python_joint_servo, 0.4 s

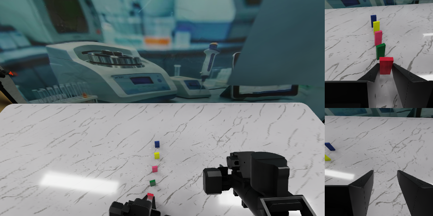R joints 3 78 49 -12 0 0, 386 -202 143, 75 4 -66, 5 -100 -1, 36. L joints -41 93 24 36 -25 -15, 323 37 48, 85 -19 -49, -21 -98 1, 17. Camera 182 -11 619, 69 1 -72, 1 -100 -1
right.servo_j([0.053, 1.358, 0.849, -0.215, -0.002, 0.008])
right.gripper.move(0.036)
left.servo_j([-0.717, 1.618, 0.417, 0.633, -0.430, -0.269])
left.gripper.move(0.017)

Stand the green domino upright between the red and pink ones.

right.gripper.move(0.038)
left.servo_j([-0.715, 1.662, 0.403, 0.690, -0.430, -0.264])
left.gripper.move(0.013)
